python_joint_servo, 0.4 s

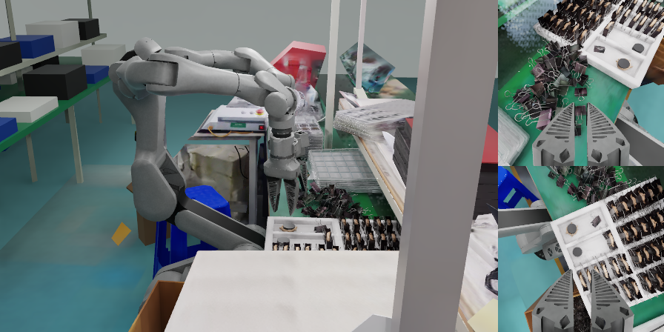R joints 42 -66 -134 -105 36 -50 62, 489 -347 163, 4 8 -100, 93 -37 0, 43. L joints -5 40 99 -100 -102 58 15, 538 18 79, 23 -30 -93, -79 -61 0, 27. Camera 527 -1768 816, -9 93 -34, 99 10 0
right.servo_j([0.725, -1.155, -2.332, -1.837, 0.630, -0.873, 1.086])
right.gripper.move(0.043)
left.servo_j([-0.092, 0.696, 1.728, -1.745, -1.780, 1.008, 0.263])
left.gripper.move(0.027)

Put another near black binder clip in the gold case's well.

left.servo_j([-0.038, 0.614, 1.750, -1.646, -1.711, 0.963, 0.223])
left.gripper.move(0.028)
